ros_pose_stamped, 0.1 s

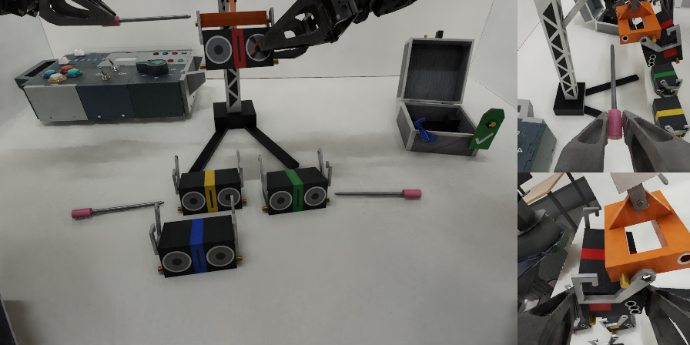R 316 -2 195, -30 90 -31, 88 15 -45, 54. L 363 218 227, 17 -89 -43, -99 -16 -6, 11. Camera -108 0 315, 79 2 -61, 1 -100 -2
right_pose: {position: {x: 0.3164, y: -0.0021, z: 0.1951}, orientation: {x: -0.617, y: -0.523, z: -0.217, w: 0.547}}
right_gripper: {position: 0.0538}
left_pose: {position: {x: 0.3629, y: 0.2185, z: 0.2269}, orientation: {x: 0.635, y: -0.559, z: 0.422, w: 0.326}}
left_gripper: {position: 0.0113}

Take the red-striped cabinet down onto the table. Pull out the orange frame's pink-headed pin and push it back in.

right_pose: {position: {x: 0.3088, y: -0.0023, z: 0.1654}, orientation: {x: -0.608, y: -0.540, z: -0.245, w: 0.528}}
right_gripper: {position: 0.0127}
left_pose: {position: {x: 0.3630, y: 0.2184, z: 0.2271}, orientation: {x: 0.634, y: -0.559, z: 0.423, w: 0.326}}
left_gripper: {position: 0.0036}
